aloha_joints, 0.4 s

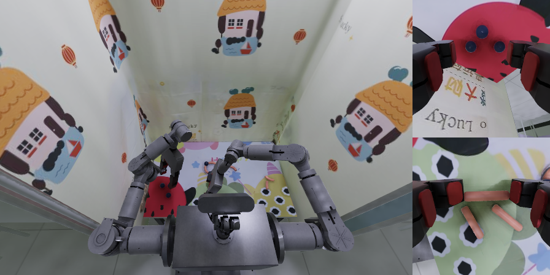R joints 14 103 141 65 -51 46 -16, 357 41 45, 6 25 -97, 97 -24 0, 62. L joints -5 97 -20 -49 -82 126 -2, 403 306 119, -18 24 -95, -83 -55 2, 106. Camera -124 56 1162, 65 -1 -76, -2 -100 0
[-0.094, 1.694, -0.346, -0.851, -1.426, 2.197, -0.030, 1.00, 0.243, 1.790, 2.462, 1.137, -0.895, 0.800, -0.277, 0.58]

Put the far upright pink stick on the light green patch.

[-0.094, 1.694, -0.346, -0.851, -1.426, 2.197, -0.030, 1.00, 0.221, 1.795, 2.443, 1.139, -0.905, 0.774, -0.272, 0.57]
